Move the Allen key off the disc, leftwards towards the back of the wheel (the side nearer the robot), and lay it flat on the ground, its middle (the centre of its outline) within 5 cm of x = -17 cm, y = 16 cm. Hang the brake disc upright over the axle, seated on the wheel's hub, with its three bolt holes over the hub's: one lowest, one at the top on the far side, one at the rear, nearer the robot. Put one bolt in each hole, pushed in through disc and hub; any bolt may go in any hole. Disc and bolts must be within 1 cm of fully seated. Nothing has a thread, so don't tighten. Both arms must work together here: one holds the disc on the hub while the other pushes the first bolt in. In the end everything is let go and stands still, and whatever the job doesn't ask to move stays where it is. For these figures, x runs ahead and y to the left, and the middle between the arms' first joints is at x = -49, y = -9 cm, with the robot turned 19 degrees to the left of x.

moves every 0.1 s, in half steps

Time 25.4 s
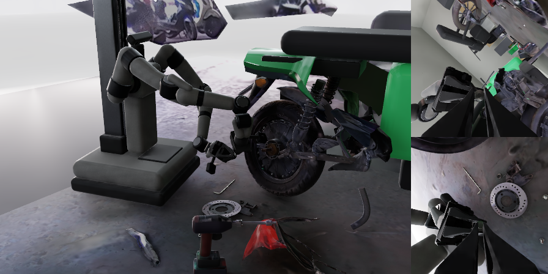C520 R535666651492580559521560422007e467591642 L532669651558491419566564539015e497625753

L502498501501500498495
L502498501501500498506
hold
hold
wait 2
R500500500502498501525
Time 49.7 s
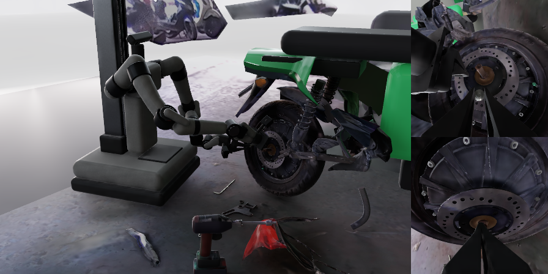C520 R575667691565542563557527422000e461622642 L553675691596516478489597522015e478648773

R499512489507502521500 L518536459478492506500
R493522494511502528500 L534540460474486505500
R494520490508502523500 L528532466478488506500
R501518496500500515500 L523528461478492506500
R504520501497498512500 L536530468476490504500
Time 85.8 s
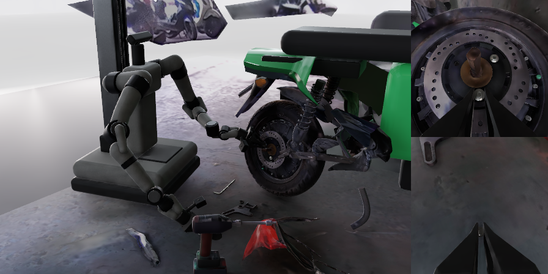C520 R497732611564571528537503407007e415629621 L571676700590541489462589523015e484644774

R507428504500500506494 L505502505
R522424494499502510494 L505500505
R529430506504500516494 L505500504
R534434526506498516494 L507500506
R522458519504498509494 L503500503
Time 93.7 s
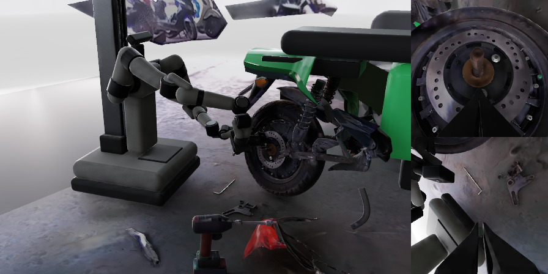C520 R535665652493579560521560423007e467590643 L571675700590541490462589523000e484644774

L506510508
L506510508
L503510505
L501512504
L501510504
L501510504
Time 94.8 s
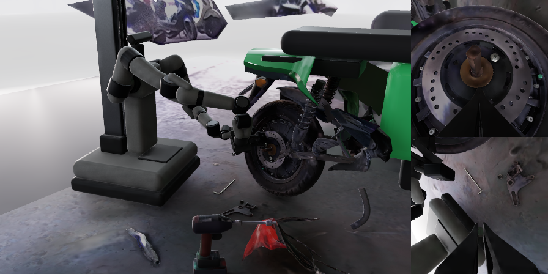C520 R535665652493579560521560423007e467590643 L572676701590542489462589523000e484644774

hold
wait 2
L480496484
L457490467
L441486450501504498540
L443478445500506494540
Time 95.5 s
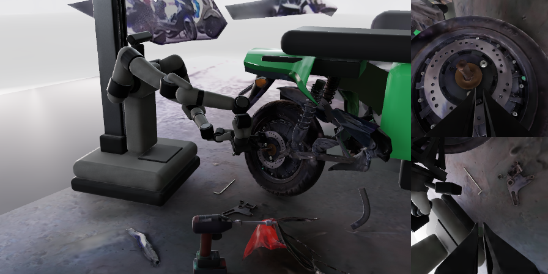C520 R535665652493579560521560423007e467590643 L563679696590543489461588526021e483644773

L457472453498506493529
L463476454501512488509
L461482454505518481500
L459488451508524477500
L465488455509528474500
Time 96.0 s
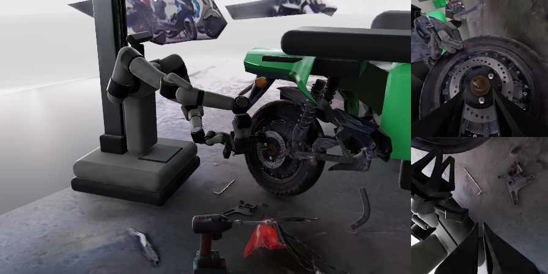C520 R535665652493579560521560423007e467590643 L553675685592531477478591534039e483645771

L465490455509530474500
L464492459509528474500
L464492459509528474500
L462492456509528474500
L462494456511528474500
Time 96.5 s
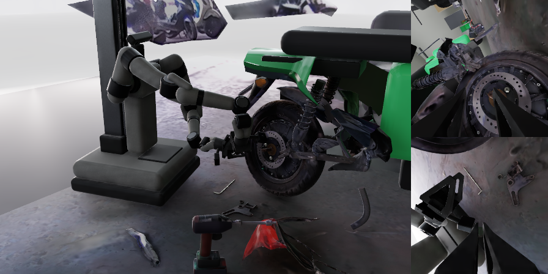C520 R535665652493579560521560423007e467590643 L544675675589514457507589544039e482645771

L461492454509530474500
L461486454510530472500
L465486455510528472500
L461486452507530473500
L459486451507530473500
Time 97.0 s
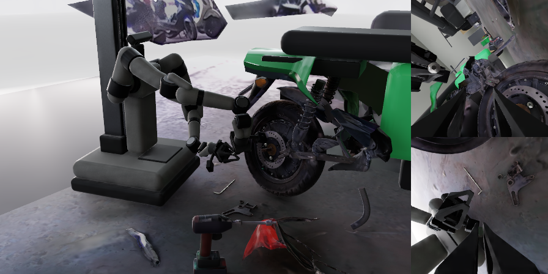C520 R535665652493579560521560423007e467590643 L536676666577501437537580547039e484643770

L459488451510530472500e518484480
L459488451509530474500e519482478
L476484466505518483500
L477482469502516484500
L470490467505520483500
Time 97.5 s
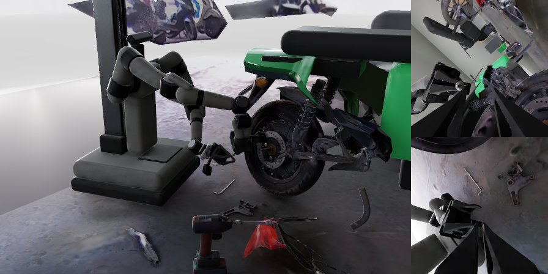C520 R535665652493579560521560423007e467590643 L529675658564494424558569543039e487641767

L470492467505520483500
L479488478501512488500
L497480481500506494500
L509474482
L514472485
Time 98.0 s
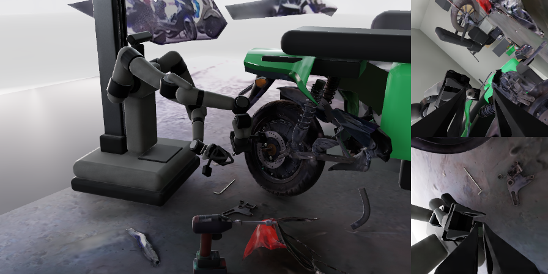C520 R535665652493579560521560423007e467590643 L528674655558492419565564541039e488640765

L512474487
L503484490
L496488491
L494488490
L494488492
L494488492
L494488492
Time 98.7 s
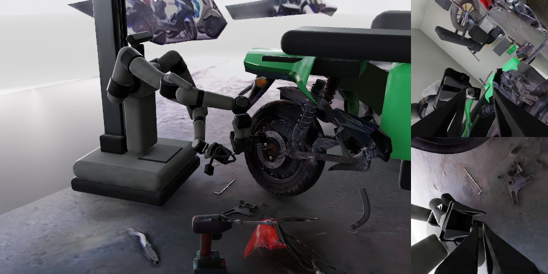C520 R535665652493579560521560423007e467590643 L530672654558492419565564541039e489639765

L496492493
L497494495
L497498497
hold
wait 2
L496490493
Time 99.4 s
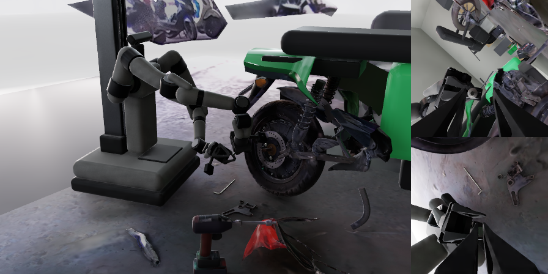C520 R535665652493579560521560423007e467590643 L529671653558491419566564540039e489638765

L494478486
L501480488500500500495
L508488492502500501495
L511496499502500501492
L510496501500498500493
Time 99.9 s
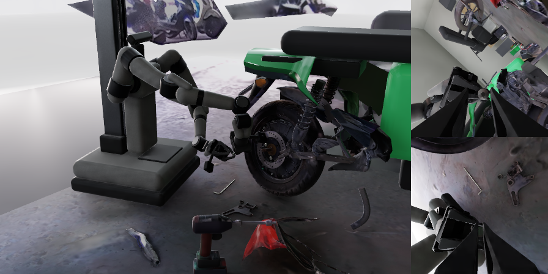C520 R535665652493579560521560423007e467590643 L529667650556490418567564538032e490637764

L508500502500498500492
L506502502501498502492
L506504502501498502492
L502502501500500500492
L500500500500500500492
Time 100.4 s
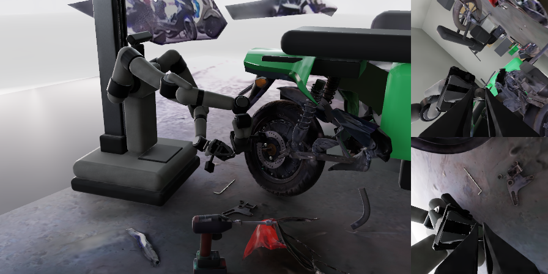C520 R535665652493579560521560423007e467590643 L530667651557491418566564539017e490637764

L500500500500500500493
L500500500500500500494
L500500500500500500495
L500500500500500500495
L500500500500500500506
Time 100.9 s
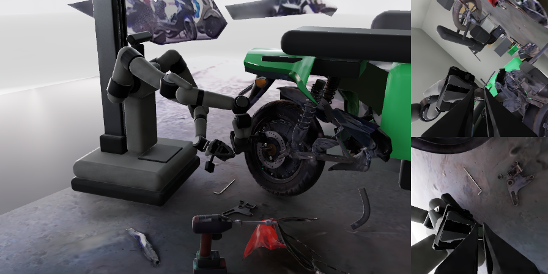C520 R535665652493580560521560423007e467590643 L530667651557492419566564540015e490637764

hold
hold
hold
R500500500499500502525
R500500500499498502525
R499500502499498502519
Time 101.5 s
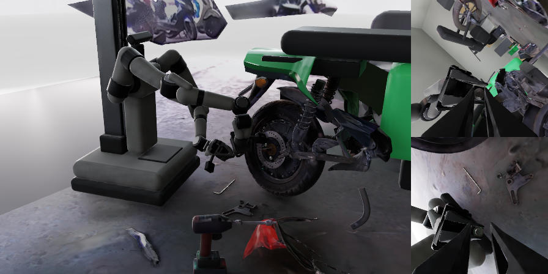C520 R535666651492580560521560423029e467590643 L530667651557492419566564540015e490637764

R503498505
R501498502
hold
hold
R509492496 L483516508
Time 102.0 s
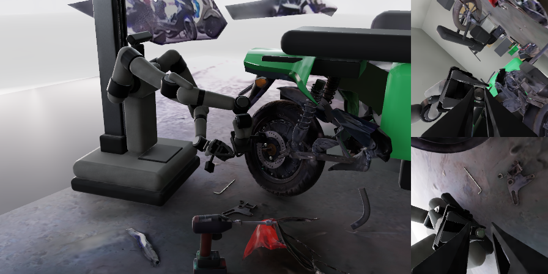C520 R535666652492580560521560423031e468590644 L530667651557492419566564540015e490637764

R517484492 L465530513
R501492475501500498540 L484524519500492506500
R478506459501500498540 L509518519502484515500
R459518437500502500540 L530504521502480515500
R471514446498504499526 L523498515502488509500
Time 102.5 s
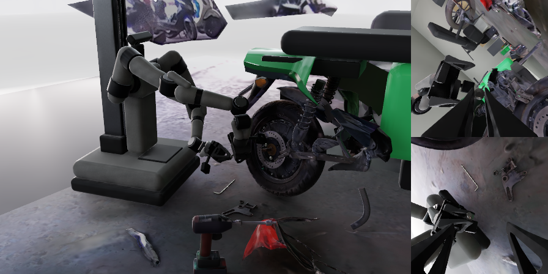C520 R532664642492580559521560423082e466589642 L528671653563496423558569544015e488639765

R487510478500502500514 L533500522503482513500
R499506504 L546502529502472521500
R502504509 L550500530501470525500
R498506506 L550500528501472525500
R498504506 L552500531501470525500
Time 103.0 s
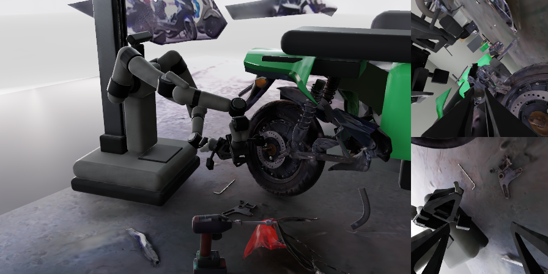C520 R531665640493580559521559422090e465589640 L538671659578511438533577555015e489638767

R499504504 L549500532502470523500
L546500529504470524500
L546500529503470526500
L546496527501472525500
L545494525500472523500
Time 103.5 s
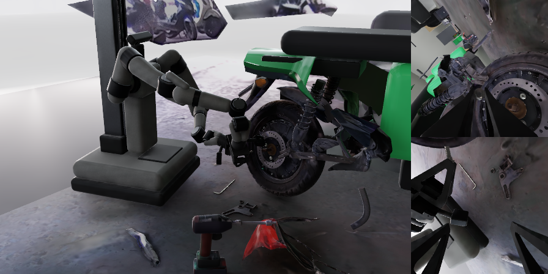C520 R531665641492580560521560423090e465589640 L549671666586531461500578562015e491636765

L544496527499470525500
Re506494510 L543498524501472525500
Re506494510 L543496524501472525500
R502496501 L543496524501472525500
R506494500 L543500526501470525500
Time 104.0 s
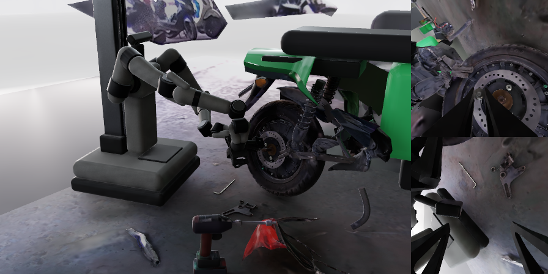C520 R530667641491579560521561423090e465589641 L560670672584551482468574559015e494633761

R501496496 L544502529502470523500
R502498501 L544504529502474521500
L545504531501478519500e516476481
L541508532503486513500e512480493
L535506530502492507500
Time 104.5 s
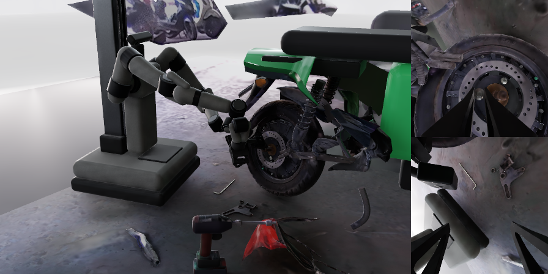C520 R531666641492579560521560423090e466589641 L570670679578563497447568551015e497630757

L528508526501494504500
L521512522
L519510520
L518510517
L518510517
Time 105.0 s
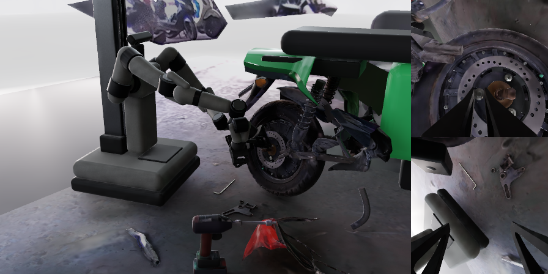C520 R531666641492579560521560423090e466589642 L575670682577564498446567550015e498629758

L514508516
L509508513
L511508513
L511510513
L510510515
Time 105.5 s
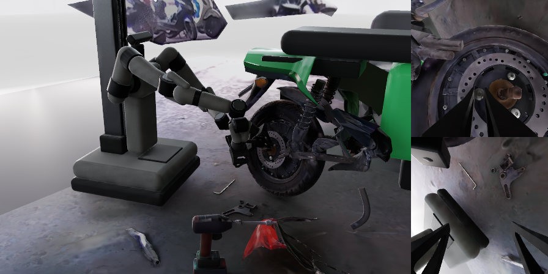C520 R531666641492579560521560423090e466589642 L577670683577563498446567550015e498629759

L508512515
L507510512
L506508510
L504508507
L504508509
L504508507
L504508507
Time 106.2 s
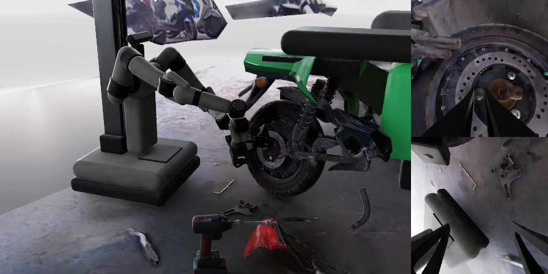C520 R531666641492580560521560423090e466589642 L577671684577564499446567550015e498629759

L502506507
L501504502
hold
hold
hold
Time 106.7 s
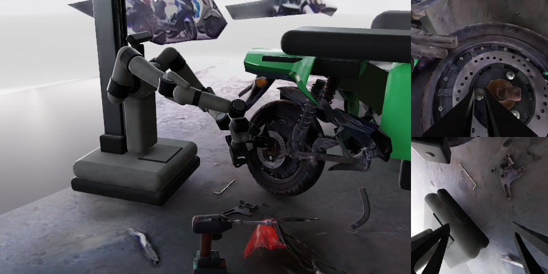C520 R531666641492580560521560423090e466589642 L578672685577564499445567550015e498629759

hold
L502502501
L505504504
L509504507
L509504507
L509502507
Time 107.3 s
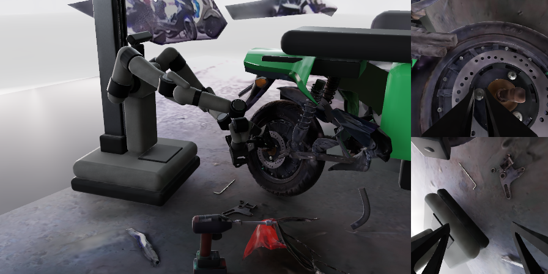C520 R531666641492580560521560423090e466589642 L579672685577564499445567550015e498629759

L508504508
L506504508
L504502507
L505502505
L505500505
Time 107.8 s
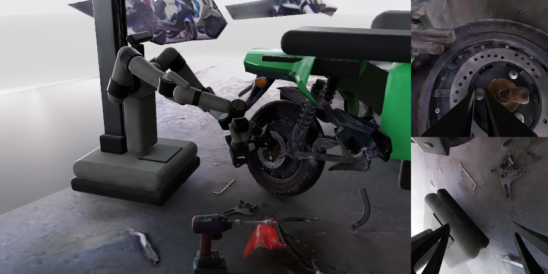C520 R531666641492580560521560423090e466589642 L581673687577564499445567550015e498629760

L505502505
L507502506
L505502505
L503500505
L503500505
L503500505
L503502505
L503502505
L503500505
L503500505
L503500505
L501500504
L501500502
L501500504
L501500504
L499500502
L496498501
L496498499
L495498496
L495498496
L496500499
hold
L498500499
L500498500
hold
L501500502
L503500503
L505500505
L507502506
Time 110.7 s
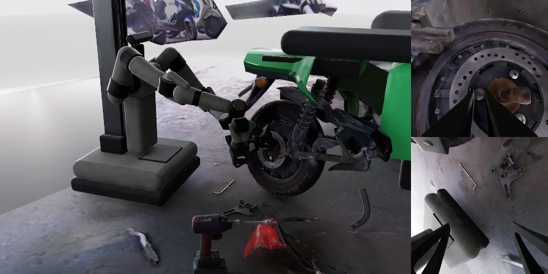C520 R531666641492580560521560423090e466589642 L581673687577564498446567551015e498629760

L506502508
L506500508
L507500506
L506500508
L506500508
L506500508
L506500508
L506500508
L506500508
L507500506
L505500505
L505500505
L505500505
L501500504
L498498501
L496498501
L492496498
L489496495
L490498491
L490500491
L492500492
L493500494
L492500492
L492498492
L494498492
L494498492
L492498492
L494498492
L493500494
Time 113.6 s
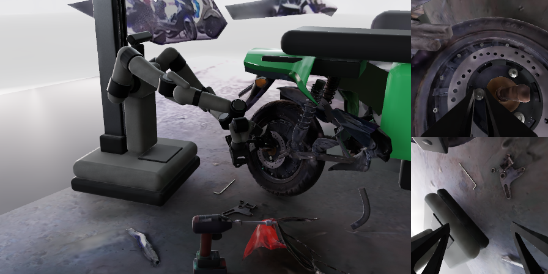C520 R531666641492580560521560423090e466589642 L581673688577564499445567550015e498629760

L495500495
L495498495
L495498495
L496498493
L496500493
L495498495
L497500495
L495500495
L495500495
L497500495
L497500495
L497500497
L497500497
L497500497
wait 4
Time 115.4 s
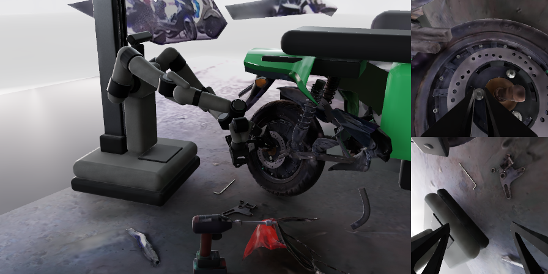C520 R531666641492580560521560423090e466589642 L580673687576564499445566551015e498629760

L504498499
L504496499
L504498499
L504498499
L505496497
L504498499
L504498501
L503500503
L504500501
L503500503
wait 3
L501498498
L503498497
L503498497
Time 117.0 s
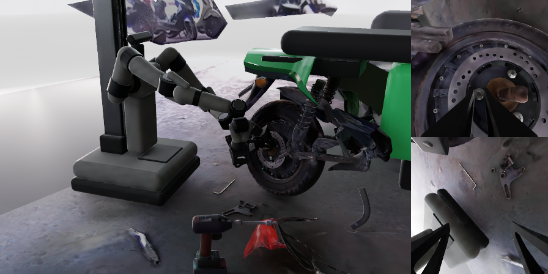C520 R531666641492580560521560423090e466589642 L581673687576565499444566550015e498629760

hold
L502502501
hold
L501502502
L503500503
L505500504
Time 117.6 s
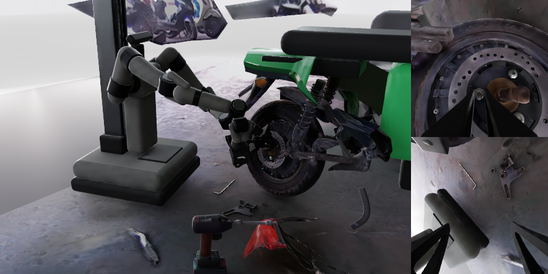C520 R531666641492580560521560423090e466589642 L581673687576565499444566550015e498629760

L505500504
L505500504
L505500504
L505500505
L505500505
L505500504
L503500503
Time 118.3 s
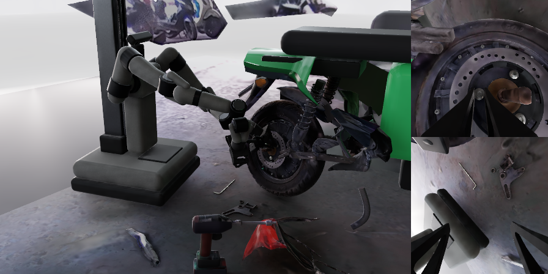C520 R531666641492580560521560423090e466589642 L581673687577564499445566551015e498629760

L503500505
L503500505
L503500505
L503500505
L501500504
L501500504
L501500504
L501500504
hold
L499500502
L496498501
L496498501
L494500500
L494502500
L496502501
L498502501
L497502503
L499502502
L501502502
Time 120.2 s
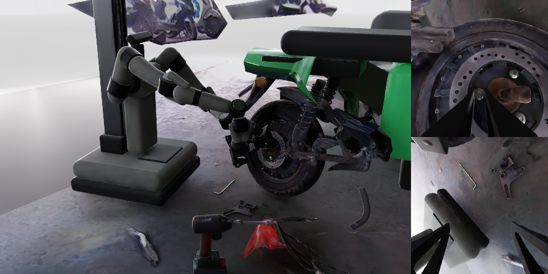C520 R531666641492580560521560423090e466589642 L581673687577564498445567551015e498629760

L501502504
hold
hold
hold
L498500501
L496500501
L496500501
L496500499
L495500495
L495500495
L495500495
L497502497
L500502500
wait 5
L504500501
L507502504
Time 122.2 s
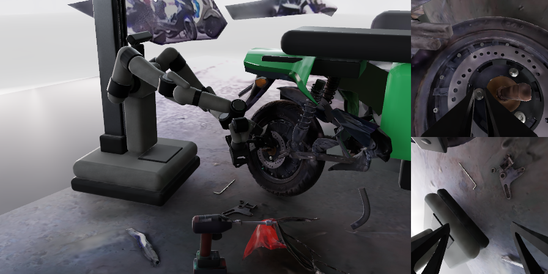C520 R531666641492580560521560423090e466589642 L581673688577564499445567551015e498629761

L509502507
L510502507
L510502507
L505502504
hold
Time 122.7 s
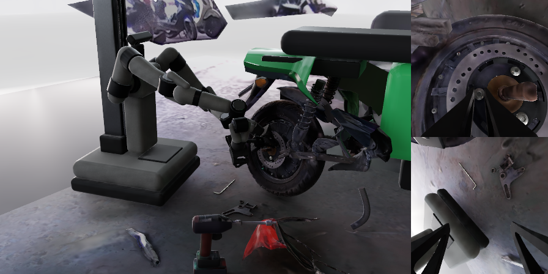C520 R531666641492580560521560423090e466589642 L583673689577564499445566550015e498629761

L504500501
L504500501
hold
hold
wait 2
L501498498500500500514
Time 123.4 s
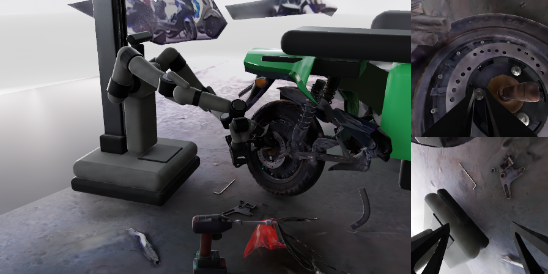C520 R531666641492580560521560423090e466589642 L583673689577564499445567550017e498629761

L501498498500500500506
hold
hold
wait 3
L488500490
L478498483
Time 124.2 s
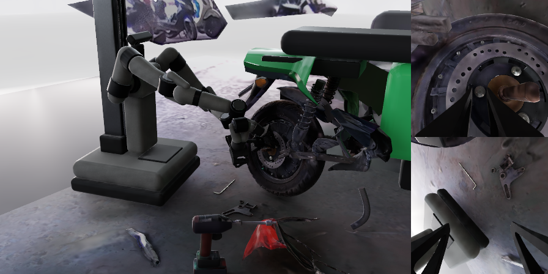C520 R531666641492580560521560423090e466589642 L582673689577564500445566550021e498629761

L473500478
L483496481
L489496487500502500495
L494494492500500500495
L495496495500500500492
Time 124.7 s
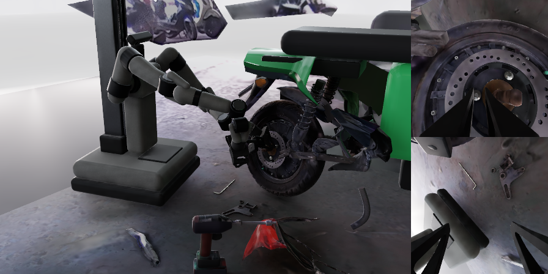C520 R531666641492580560521560423090e466589642 L580674687576565500444565551015e497629760

L497494495498500499493
L497494495498500499494
L497494495500500500495
L497494495500500500495
L497496495
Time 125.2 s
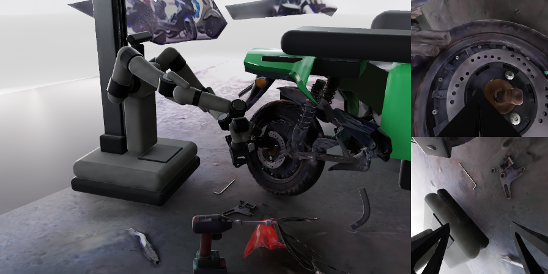C520 R531666641492580560521560423090e466589642 L580674687576565500444566550000e498629759

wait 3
L505502504
L510502507
L512506510
L511506511
L513506512
L511506511
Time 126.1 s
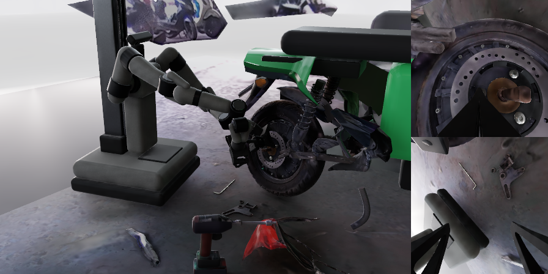C520 R531666641492580560521560423090e466589642 L581672687577564500445566550000e498629759

L511508513
L511510511
L511508511
L508508510
L504508507
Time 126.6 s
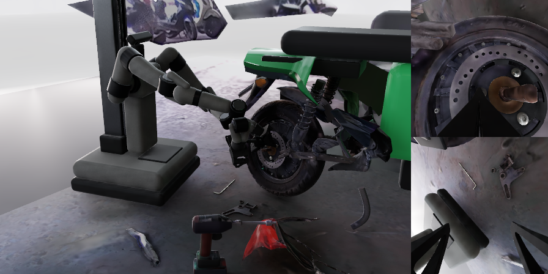C520 R531666641492580560521560423090e466589642 L582672688577564500445566550000e498629760

L504506507
L506506508
L505504505
L501504502
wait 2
L480496484
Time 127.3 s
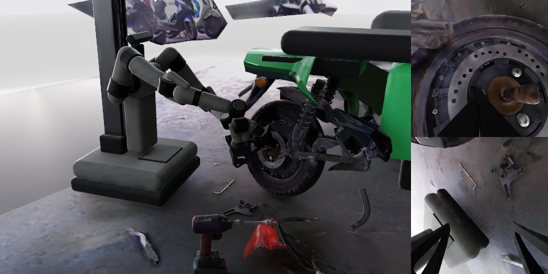C520 R531666641492580560521560423090e466589642 L583673688577564500445566550000e498629760

L457490467
L439488452
L435478441
L442474447
L438480468497502497540
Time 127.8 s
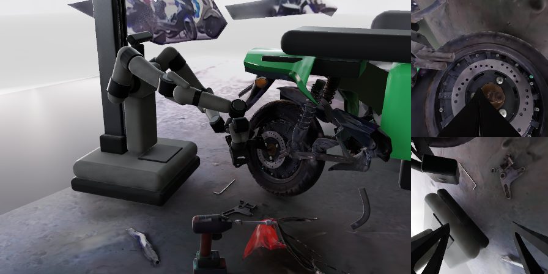C520 R531666641492580560521560423090e466589642 L569673680576565501444565551006e497629756

L428488489497502497540
L442496500498500499540
L451504520500498500540
L448500529499500498540
L442506530500502500530
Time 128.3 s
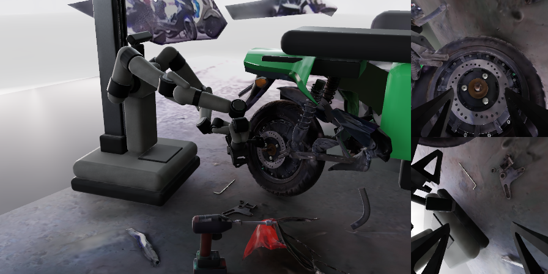C520 R531666641492580560521560423090e466589642 L554673682576564499445566551080e497628760

L463504523500500500514
L470500517498500499505
L469496514
L467500514
L474502511
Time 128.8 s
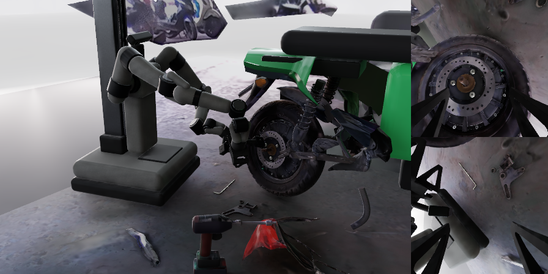C520 R531666641492580560521560423090e466589642 L547675688576565500445566551089e496628765

L479496507
L481496503
L482496503
L485496502
L487494503
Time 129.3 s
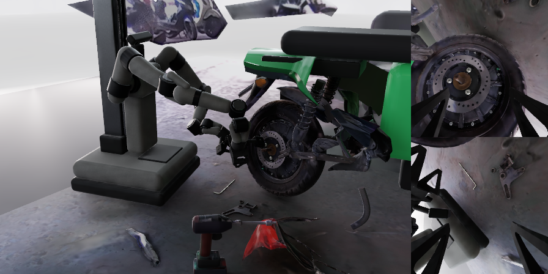C520 R531666641492580560521560423090e466589642 L544676689577564500445566551089e496627766

L485494502e492514508
L485496502e489518509
L487502501
L490504499
L491498495
